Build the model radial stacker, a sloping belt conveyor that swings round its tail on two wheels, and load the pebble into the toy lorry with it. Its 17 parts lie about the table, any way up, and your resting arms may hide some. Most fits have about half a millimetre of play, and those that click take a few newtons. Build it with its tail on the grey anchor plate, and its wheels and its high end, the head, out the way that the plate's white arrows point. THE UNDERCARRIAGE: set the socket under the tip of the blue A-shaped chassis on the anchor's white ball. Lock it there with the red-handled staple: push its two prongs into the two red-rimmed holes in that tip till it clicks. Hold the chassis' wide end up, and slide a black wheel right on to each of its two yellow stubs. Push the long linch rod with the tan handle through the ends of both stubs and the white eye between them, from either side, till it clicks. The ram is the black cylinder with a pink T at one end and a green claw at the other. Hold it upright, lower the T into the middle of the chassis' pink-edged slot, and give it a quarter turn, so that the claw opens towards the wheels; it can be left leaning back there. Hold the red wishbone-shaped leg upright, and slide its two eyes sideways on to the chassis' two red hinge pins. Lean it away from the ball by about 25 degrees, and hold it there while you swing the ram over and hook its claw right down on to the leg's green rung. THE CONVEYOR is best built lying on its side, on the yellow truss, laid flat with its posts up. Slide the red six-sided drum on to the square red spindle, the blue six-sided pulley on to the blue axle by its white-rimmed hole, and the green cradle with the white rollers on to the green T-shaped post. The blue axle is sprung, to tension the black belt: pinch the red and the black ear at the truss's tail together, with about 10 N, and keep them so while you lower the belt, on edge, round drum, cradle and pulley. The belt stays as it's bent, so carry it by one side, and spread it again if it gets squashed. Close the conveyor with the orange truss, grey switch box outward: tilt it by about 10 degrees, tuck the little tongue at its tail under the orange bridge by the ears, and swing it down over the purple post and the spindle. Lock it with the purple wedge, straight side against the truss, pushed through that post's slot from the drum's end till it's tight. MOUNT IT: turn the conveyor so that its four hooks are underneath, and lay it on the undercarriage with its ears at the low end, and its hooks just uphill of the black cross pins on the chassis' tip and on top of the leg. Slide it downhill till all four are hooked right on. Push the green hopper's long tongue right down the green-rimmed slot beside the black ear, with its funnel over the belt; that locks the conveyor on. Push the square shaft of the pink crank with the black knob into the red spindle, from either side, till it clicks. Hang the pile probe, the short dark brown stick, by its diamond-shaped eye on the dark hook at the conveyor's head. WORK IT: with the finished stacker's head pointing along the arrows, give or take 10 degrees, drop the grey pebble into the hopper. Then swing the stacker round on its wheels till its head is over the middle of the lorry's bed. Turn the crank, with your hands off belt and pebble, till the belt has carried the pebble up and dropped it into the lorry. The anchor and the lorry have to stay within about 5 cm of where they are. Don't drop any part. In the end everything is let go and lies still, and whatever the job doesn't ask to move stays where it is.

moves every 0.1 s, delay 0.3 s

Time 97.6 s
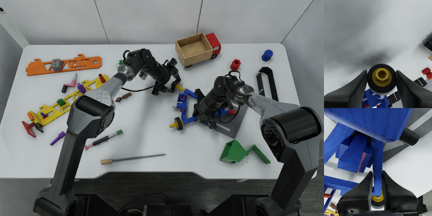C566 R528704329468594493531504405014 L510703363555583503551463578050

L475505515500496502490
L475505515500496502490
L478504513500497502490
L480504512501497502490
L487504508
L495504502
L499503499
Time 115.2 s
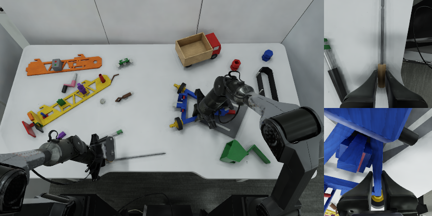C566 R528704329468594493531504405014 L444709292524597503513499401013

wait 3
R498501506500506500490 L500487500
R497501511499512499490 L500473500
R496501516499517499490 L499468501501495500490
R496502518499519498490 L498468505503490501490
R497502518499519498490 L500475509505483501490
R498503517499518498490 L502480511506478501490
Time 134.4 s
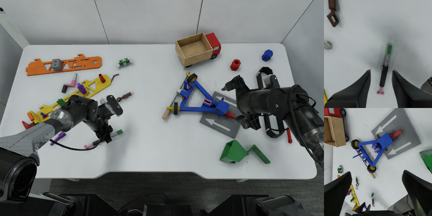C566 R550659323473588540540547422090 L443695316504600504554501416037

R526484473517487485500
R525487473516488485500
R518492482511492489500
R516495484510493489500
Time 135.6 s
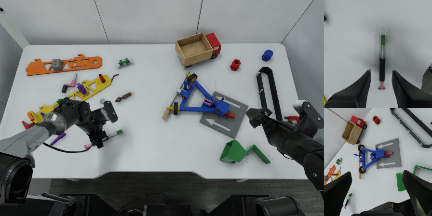C566 R565649304483574565572554457090 L440696312507600501543498410037

R508500492505497493500
R508501493504498493500
R506500496503499495500
R505500498501499496500
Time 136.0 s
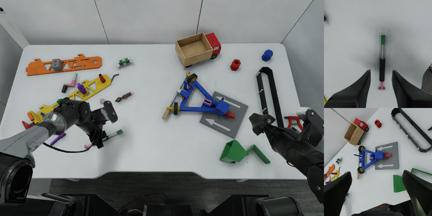C566 R566648301484571569576553463090 L440696312507600501543498410037

R503501499
R502501499
hold
hold
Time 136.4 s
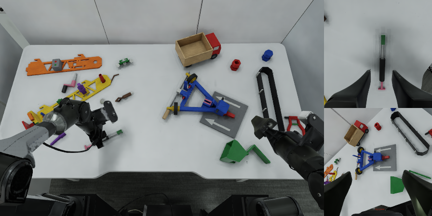C566 R568648300486570570579551465090 L440696312507600501543498410037

L501510499
L502519498
L502518498
L503518500
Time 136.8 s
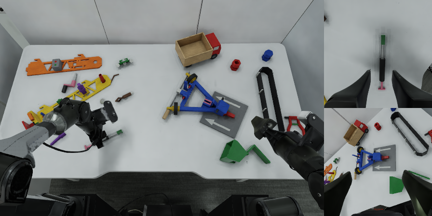C566 R568648300486570570579550466090 L440696312507600500543497410037

L503516501
L503516501
L503513501
L503511501
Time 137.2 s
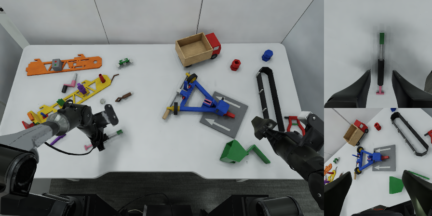C566 R568648299486570570580550466090 L440702311507600500544497410037

L503510501
L503511501
L503510501
L503509500
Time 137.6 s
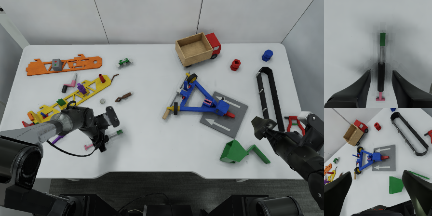C566 R568648299486570570580550466090 L440706311507600500544497410037

L503508500
L503505500499501500485
L502503501499501500485
L502502501500501500491
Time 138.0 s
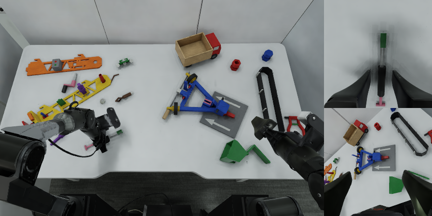C566 R568648299486570570580550466090 L440708311507600500544497410037

L502501502
L502501502
L502501501
L502501501500500500478
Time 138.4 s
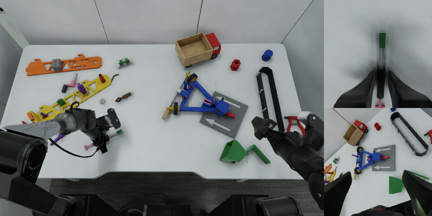C566 R568648299486570570580550466090 L440709311507600499544496410023

L502500502500500500478
L502500502500500500488
L501500502500500500488
L501500501500500500488
hold
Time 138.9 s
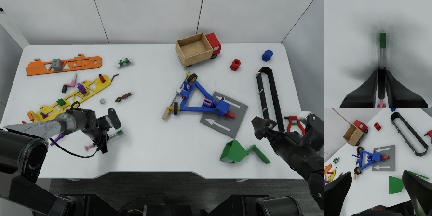C566 R568648299486570570580550466090 L441709311507600499544496410014

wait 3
L500487500
L500474500
L496463500504498501490
L492457500508495503490
L490457498513493505490
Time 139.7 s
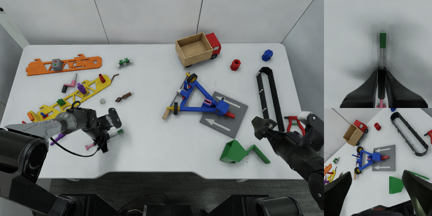C566 R568648299486570570580550466090 L441708312507600499543496410014

L490458495517492507490
L495464490519494508490
L500468488519495508490
L509474489520497507490
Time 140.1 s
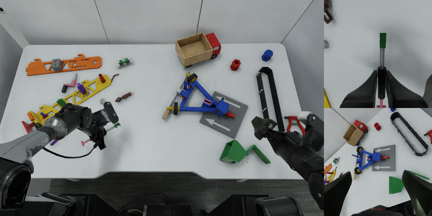C566 R568648299486570570580550466090 L441695313505599511548507412014

L515477491520499505490
L522479493521501501490
L528480495521503498490
R486499507498499506460 L532482495520504496490
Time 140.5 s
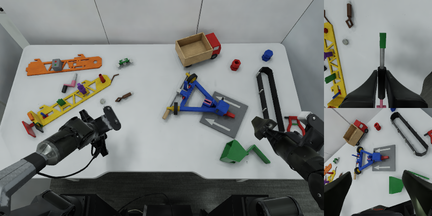C566 R568648299486570570580550466090 L444685309497595532549529418014

R472497513495498511460 L533484496519505494490
R469496515494498512460 L525487497515504494490
R464494517493499513475 L525488496513504493490
R459495516492498514487 L529489495512504492490
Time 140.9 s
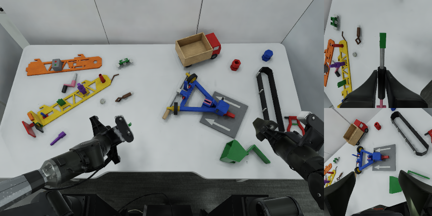C566 R567649300485571569579551466067 L455679307502586551545545423014

R458496515492498514500 L529490495511504492490
R456498513492499514500 L530491495511503491490
R453499511491499514500 L531492495510503490490
R453499509490499513500 L530492496510503489490
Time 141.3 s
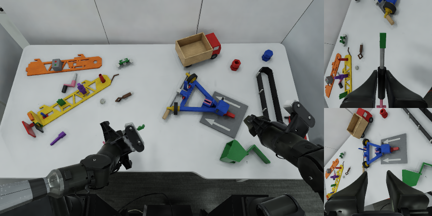C566 R557648304475574562573556462032 L466676305514577562544551427014

R452500507490499512500 L530492500509501488490
R450501504489499512500 L530493505508498487490
R452502503489500511500 L528493508507497487490
R452504500489501510500 L519492507506497490490
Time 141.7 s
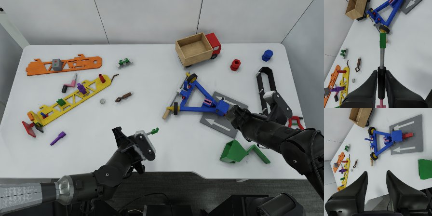C566 R544649307465577554567561457031 L478674302525569568547553429014

R451505498489501509500 L509492506505498494490
R452506497489501509500 L502493505503498497490
R452506494489500508500 L499494505503499499490
R453507492489500507500 L498495504
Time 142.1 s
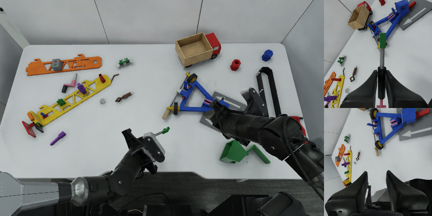C566 R530651308458579544562560450031 L486675303532563571553550432014

R456507491489501507500 L498495504
R468505493492501505500 L498496504
R472504493493501505500 L498497502
R475504493494501504500 L498498501
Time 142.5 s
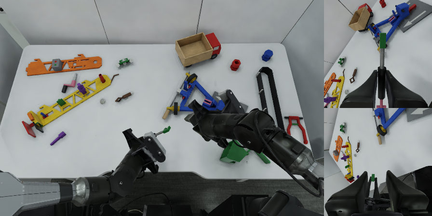C566 R516654306453581535559558444031 L487674303533561572554550433014

R475504493494501504500 L499499501
R478503494495501503500
R480502495495501503500
R483501496496501503500
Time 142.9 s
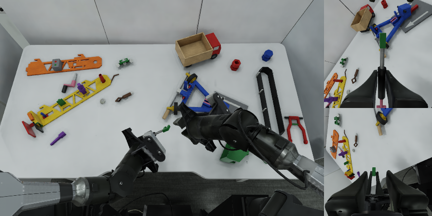C566 R509656304451582529557556440031 L486673304532560573554552434014

R484502496496501503500
R484502496496501502500
R484501496497501502500
R485501496497501503500
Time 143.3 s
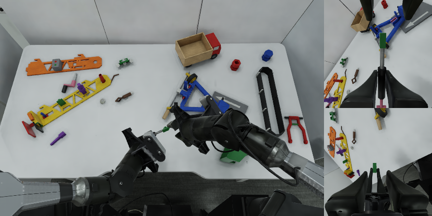C566 R505657302450583527556554437031 L486673304532560573554552434014

R489500497498500502500
R491500499
R493500499
R493499499
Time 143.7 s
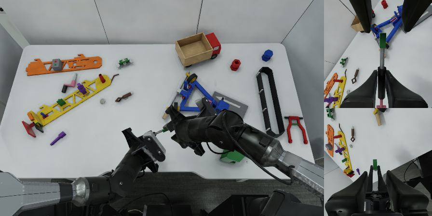C566 R502658301450583525555553436031 L486673304532560573554552434014

R493499499
R493499499
R494500499
R496500499
R498500500
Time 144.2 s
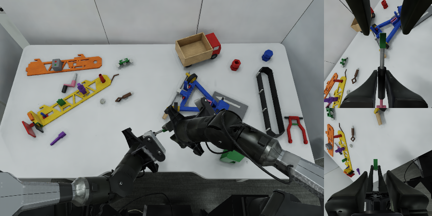C566 R502658301450583524555553436031 L486673304532560573554552434014

hold
hold
hold
hold
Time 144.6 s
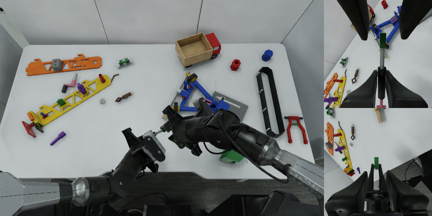C566 R500658301449583524555553435031 L486673304532560573554552434014

R495508503500500502500
R492515506
R493515505500499502500
R494517504
R496516503
R496516504
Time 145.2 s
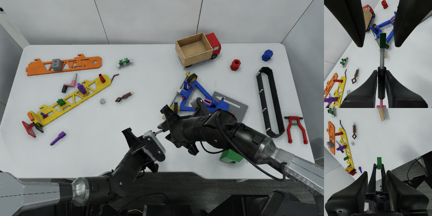C566 R498660302447581524554554435031 L486673304532560573554552434014

R498514503
R499512502
R499511501
R499512500
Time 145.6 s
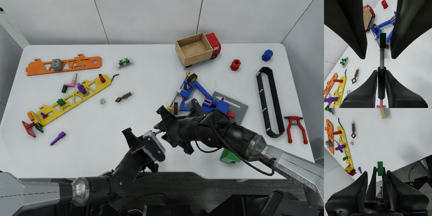C566 R495664303446581524553555436031 L486673304532560573554552434014

R499511500500500500500
R500510500
R500509500
R501507499500499499484
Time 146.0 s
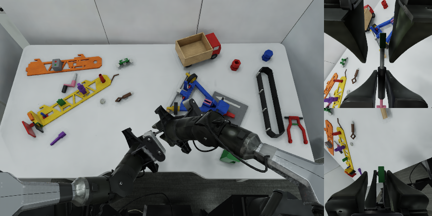C566 R494666304446580524553555435031 L486673304532560573554552434014

R502506498500499498484
R503505498499499498492
R503504498
R503504498
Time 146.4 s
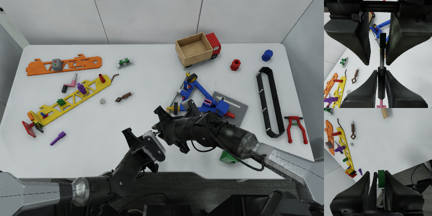C566 R493668305445580524552556435020 L486673304532560573554552434014

R503504498
R503503498500499499484
R503503498500499499484
R501501500500500500495
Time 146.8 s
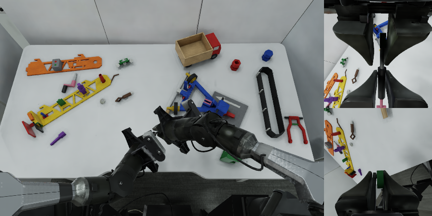C566 R493668305445580524552555435016 L486673304532560573555552434014

R501501500500500500495
R501501499500500500495
hold
hold
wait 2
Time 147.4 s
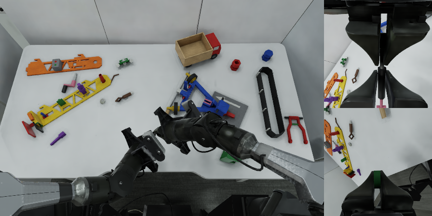C566 R494669304446581523553555435006 L486673304532560573555552434013

L500499500500499500514
L500499500500499499514
L500499500500500499511
R499497501
R498496502
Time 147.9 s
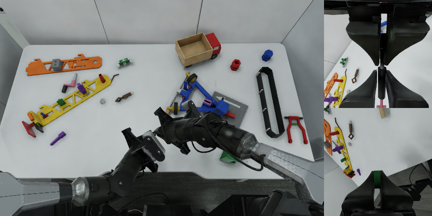C566 R494669304446581523553554435006 L486673304532560573554552434020

R498496502
R498496502
R498497501
R499497501
R499498501
hold
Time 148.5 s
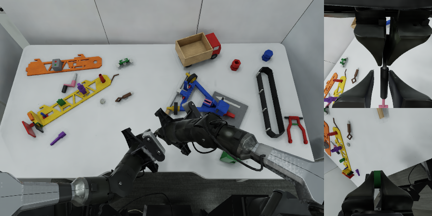C566 R494670304446581523554554435006 L486673304532560573555551434026

hold
hold
hold
hold
L496493489
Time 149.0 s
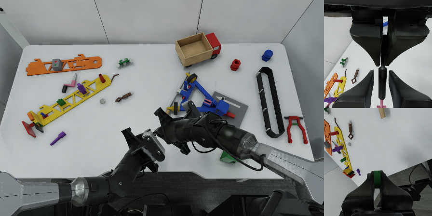C566 R494669304446581523553555435006 L486673304533560573555551434026

L492485479
L486478472499500500500
L480475471498500501500
L483484480
L476487490496497499540
L468487497493496496540
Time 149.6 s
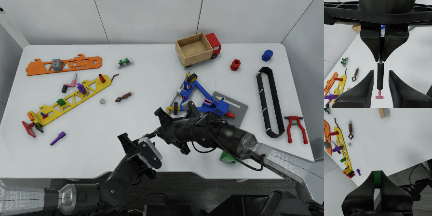C566 R494669304446581523553555435006 L485667297535559572555549433026

L462485499491495494540
L458489505490492496531
L456493509490488497519
L459496511491487498507
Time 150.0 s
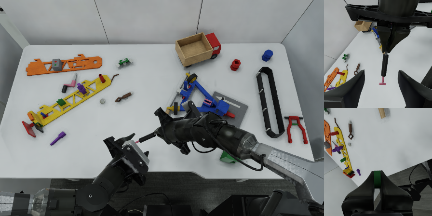C566 R494669304446581523553555435006 L477661294537561570559542432065

R507495504504497496495 L459497511492486497500
R514490508508494492495 L459496511492485497500
R516489510509493491495 L466497508493487497500
R521490520511494488495 L466496507494486496500
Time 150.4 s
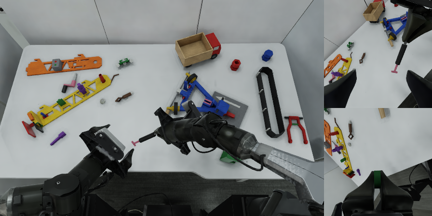C566 R494669304446581523553554435006 L463658297531566568570532437090

R525493528511494486495 L464492506494485495500
R522495526510495488495 L472492505495488495500
R524498529509496486495 L475491503496488495500
R525502532508497484495 L475489503497487494500
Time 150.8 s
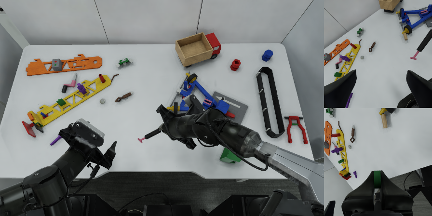C566 R498666308452584527562554443006 L450657300521570568582525449090

R524504531506498484495 L477489503498488493500
R527506532506498483495 L476488502499488493500
R530506533505499482495 L477487501500488492500
R529506532505499483495 L480485502501489492500
